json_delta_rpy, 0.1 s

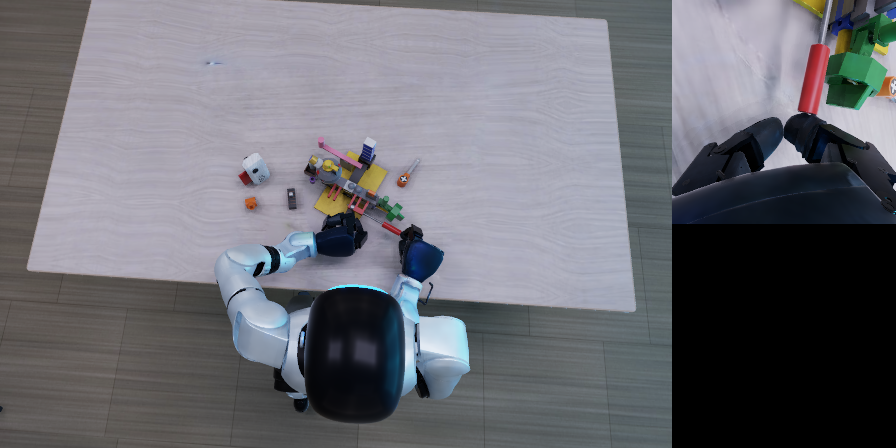R 222 -137 30, 52 20 -83, 85 -23 48, 0, tips -14 88 123, -12 94 121, -51 51 54. L 269 0 41, 84 -29 -45, -33 -95 -1, 27, tips 3 64 127, 3 98 131, 43 43 56. Camera 31 27 996, 23 1 -97, 3 -100 0

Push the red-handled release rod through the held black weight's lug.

{"right": {"position": {"x": 0.5, "y": 0.6, "z": -0.1}}, "left": {"grip": 0.34}}
